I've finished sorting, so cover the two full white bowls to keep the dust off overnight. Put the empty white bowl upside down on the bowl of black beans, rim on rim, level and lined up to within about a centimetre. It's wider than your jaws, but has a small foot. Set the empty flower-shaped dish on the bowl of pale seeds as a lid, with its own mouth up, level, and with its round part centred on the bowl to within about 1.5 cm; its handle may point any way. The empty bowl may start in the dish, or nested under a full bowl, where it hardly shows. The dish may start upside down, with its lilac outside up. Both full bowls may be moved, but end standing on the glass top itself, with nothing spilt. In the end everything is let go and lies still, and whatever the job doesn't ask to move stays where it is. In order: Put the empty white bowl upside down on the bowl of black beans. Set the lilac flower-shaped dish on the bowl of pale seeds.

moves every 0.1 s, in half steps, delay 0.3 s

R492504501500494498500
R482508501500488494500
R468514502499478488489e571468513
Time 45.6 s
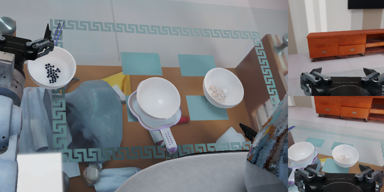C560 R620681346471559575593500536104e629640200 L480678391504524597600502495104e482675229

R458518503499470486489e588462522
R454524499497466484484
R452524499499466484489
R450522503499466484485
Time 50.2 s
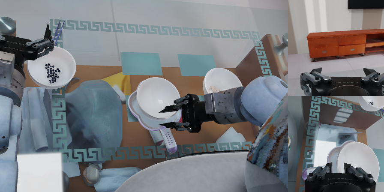C560 R568711351455587520488472595029e671642277 L480678391504524597600502495104e482675229

hold
hold
hold
hold
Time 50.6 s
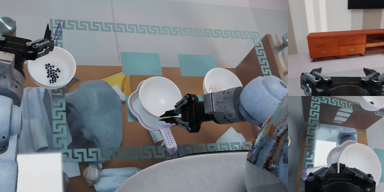C560 R569711351455587520488472595005e670643277 L480678391504524597600502495104e482675229

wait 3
R498480500 L508498497500504498500
R498460500 L516498495500508496500
R498436506498500506496 L524496492500514496500e445486492
R497426508497502510496 L529494490500518494500e433482490
R499436512497504508496e500500498 L527496490500516496500
R495452512491506519496e493514484 L539494487500520494492
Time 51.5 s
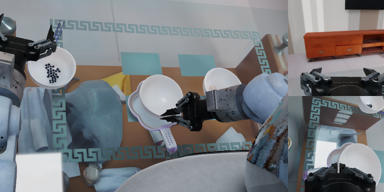C560 R568706350454587519488473596005e671642277 L483677390509524597600499491104e481675229

R489460515486508533496 L549492483499528490492
R497470516484510533496 L547490483499530490490e450484503
R497472516484512533496 L541492485499528490494e450484507
R495470514482510533496 L545494485501528490493
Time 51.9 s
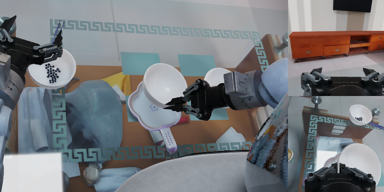C560 R565692352441579514495479598005e670643276 L492675387528523593596493473098e470672228

R495472514482510533496 L549496485499530490495
R495472516482512535496 L547496485499530490493
R495472512482510535496 L545492487499528490495
R495472514482510533496 L547496487499528490493
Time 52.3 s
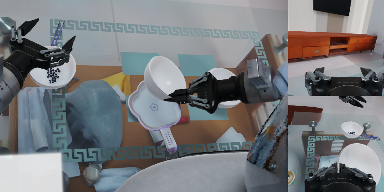C560 R563685354424564510505491599005e667647271 L502673384549520585587485453090e462669230

R495472516482510533496 L547494487499530490495
R495472514482510535496 L545494487499530488493
R495472514482510535496 L545494487499528488495
R493472513482510535496e481518487 L547496487499528490493
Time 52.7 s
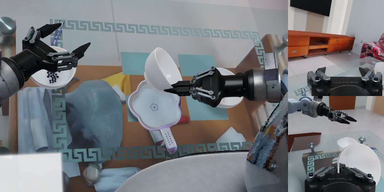C560 R561678356410544509512505599005e662653267 L512672380568515572574479436082e456668236

R493470513482510535496e483514489 L547494485499530490495
R493474511480510533496 L547492487499530490493
R493472511480508535496 L547494487499528490495
R493470513482508533496 L547494487499528490492
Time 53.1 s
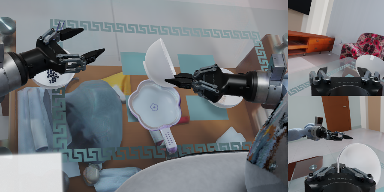C560 R559671359403520511516521596005e656659264 L522669376583509556556473422075e453668244

R495476512486508529496 L541494489499526490494
R497482508490506523496 L530496494499518492500
R496484506491504519496e494504494 L526498494500514494500
R496482506491504517496e498502496 L524498494500512496500
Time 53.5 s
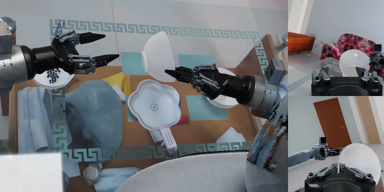C560 R557665361401498516514536592005e651663262 L532668373593503538537469412067e452668254

R496490504493504513496 L520496497500510496500
R496492502493502513496 L516496495500508496500
R498490502495502510496 L514498495500508496500
R498494502496502506496 L510500497
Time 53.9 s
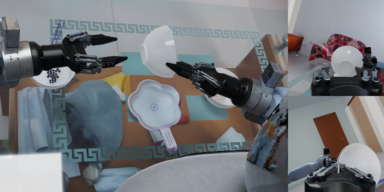C560 R557661362402489519513542590005e648665261 L535667372595500530529468410066e453668259

R498494502496502506496 L510500499500504498495
R498490502497502508496e502500500 L512498497500506498495
R498490502495502510496e502500500 L512496497500506498500
R498496500496500506496 L510498497
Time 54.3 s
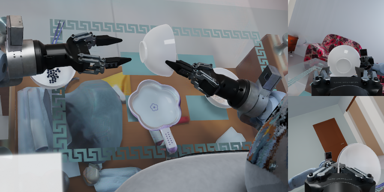C560 R556660363404483521511546588005e646666259 L538667371597498526524468408065e454668262

L506500498e490494507
Le490494507
hold
hold
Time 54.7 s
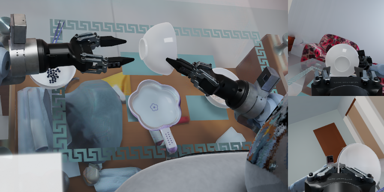C560 R556659363405480523510548587005e646666259 L539666371597497523521467408062e454668263

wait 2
L512498503500504502500
L522498507498506504500
L525496508498506504500
L518496505498504504500
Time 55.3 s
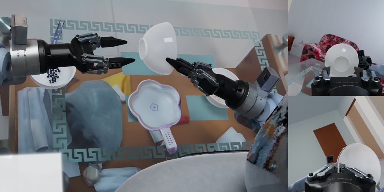C560 R556658363405479522510548587005e646666259 L540667371597498522520467408062e453668265

L514498505
L516498503
L518500503
L516500501500502500500e499496512
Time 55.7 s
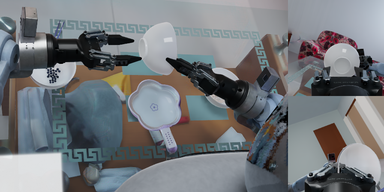C560 R556658363405479522510548587005e646666259 L544666372598501520519467407062e454667268

L514498501e497496512
L508500501500502500460
L502500502500500500460
L502500500500500500460
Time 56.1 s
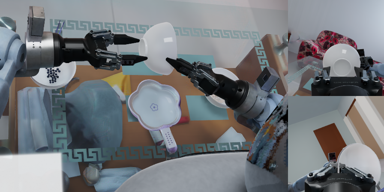C560 R556658363405479522510548587005e646666259 L547666372598501519518467407062e454667269

R496500496 L504500498500500500460
R496500496 L504500498500500500460
R498500496 L504500498500500500460
R498500496
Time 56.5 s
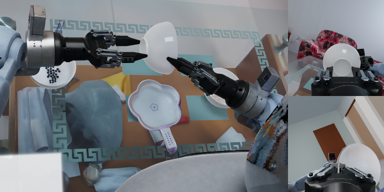C560 R556658364405479523510548587005e646666259 L547666373598501519518467407048e454667270

R496500496
R496500496
R498500496
R498500496
R496500496
R496500496
R498500496
R498500496500498500521
R496500496500498500521
R498502498498500500517
R500504500498500498505 L502496500
hold
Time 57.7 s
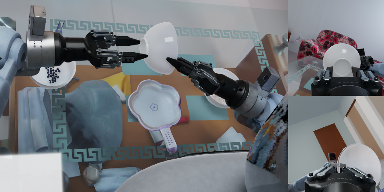C560 R556658363405478522509548587021e646666259 L547666373598501519518467407048e454667270

hold
hold
hold
hold
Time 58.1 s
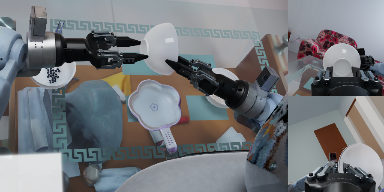C560 R556658363405479522509549587025e646666259 L548666373598501519518467407048e453667270

R518504497 L482496503
R536508494 L464492508
R555520488498504496500 L447500514503504512490
R563528482495504492500 L443506514503508520490
R553524482495504492500 L453504511503506518490
R529528484491508481500e540462467 L462514507506508524490
R511536481486510471500e541456455 L466522502508512534490e449446540
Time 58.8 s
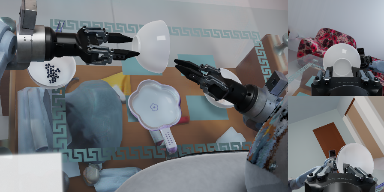C560 R565661361404482523512549586025e650662255 L539665374599507515516469406048e449663273

R502534474488508467506 L464518506508514536490e445436546
R500534474488510467506 L464520506508516536490
R502530476486510469506 L466522504508516536490
R500530474486510469500 L464520504508514536490
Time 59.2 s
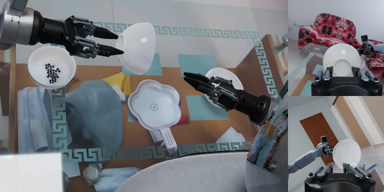C560 R570668359405499530525553581025e657656249 L533668374597523509515476404048e442656279

R503530478488510467500e539446477 L464516504508514536490e465434538
R500528476486508467500e545440487 L466516504508514536490e465428540
R500528474486508467500 L464518504509514538490
R498528474486510469500 L466518502509514538490
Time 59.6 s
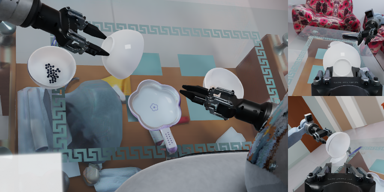C560 R571677355412529538548552571032e662648240 L526673374587549500508485401048e435644288

R498526476486510469506e526466504 L468516504508514536490
R497524478488510469506e556436534 L466516504508516536490e484434535
R496530474486508467506 L466516504508516536490e484426537
R496532470484506469500 L462518505509514538490
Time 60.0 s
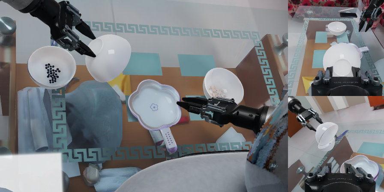C560 R573684351426553540565545560033e669638241 L519677375571570495501493400048e431632296

R498530474486506467500e550436593 L464516504508514536490
R498532476486508467500e537452602 L468516502508516534490
R496530476488508469505 L468516504508516536490e500436530
R497530478488508469505 L466516504508514536490e500428532
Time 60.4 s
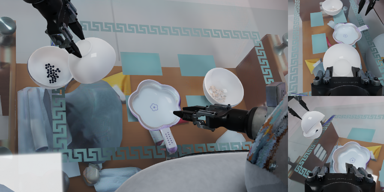C560 R574692347445574538580534550039e678628253 L512681376550586493491497400048e430620303

R495528478486508469505e487526603 L462516505510514535490
R497526484488506471500e476536594 L464516504508514532490
R495514492495504482500 L480512499503510522490e507456520
R493512492495504488500 L482508503503506518490e505452518
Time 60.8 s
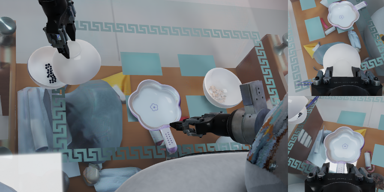C560 R576699343465587534589520541043e680627269 L507684376530595494482500402048e431611308

R497516490493504486500 L474508506505506518490
R495516492493504488500e479516550 L480508505505506516490
R498512494495504490500e487500551 L486508503503504512490e507462514
R502510496495502490500 L488504501503504510490e507454514
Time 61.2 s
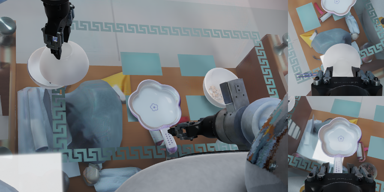C560 R576703340481594529593508536045e675634282 L502687376513599496475499403048e432603312

R498510494495502492500 L480504505505504512490
R500512496495502492500 L484504505503504512490
R498512494495502492500e489494543 L488506503503504512490
R498508496498502494500e497478546 L492502503502502506490e509464509
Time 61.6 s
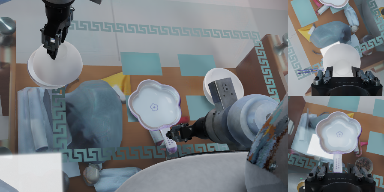C560 R576705339488596527594502534045e672636290 L499688377505600498472499404048e434597314

L494502500e504468506
L488498505
L494500504
L496500504
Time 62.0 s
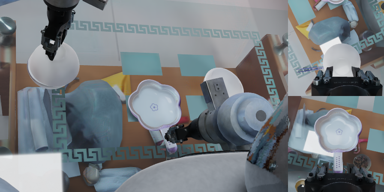C560 R576707339492596525594499533045e670636295 L499689376501600498470499405048e435594316

L496500504
L496500504
hold
hold
hold
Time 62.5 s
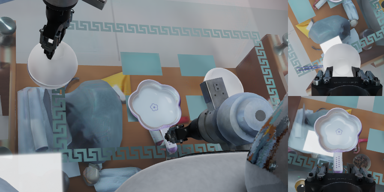C560 R576707338492597525594499533045e670636295 L498688377501600499470499405048e435592316

hold
L498506502
L496512502504500498490
L498516500
L498516496e498488498
L502512498502500498490e502482502
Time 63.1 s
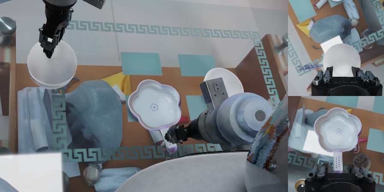C560 R576707338492597525594499533045e670636296 L498689378501600501470501405048e435592316

L498504500
hold
hold
hold
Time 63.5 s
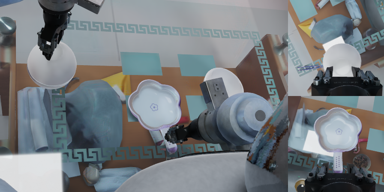C560 R576707338492597525594499533045e670636296 L497692378502600502470503405048e434591315

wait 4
R498512504 L500500498498500500520
R499524508 L500500500500500500520
R496530506e501490516 L498500502500500500518
R496528502e501482522 L500502500500500500507
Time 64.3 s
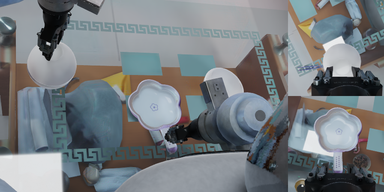C560 R576707339493596525595499533045e670636296 L498692377502600501470502405048e434591315

R499522508 Le506482504
R498518506 Le506478506
R496514504e501484520
R496512502e502478526
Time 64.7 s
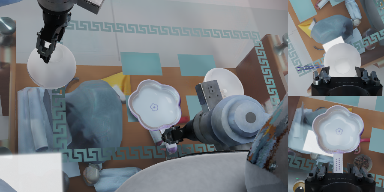C560 R576713340493597525595499533045e670634299 L498692377503600501471502404067e434590315

R500510506
R498512504
R498512502
R496508500e499482520 Le506482504
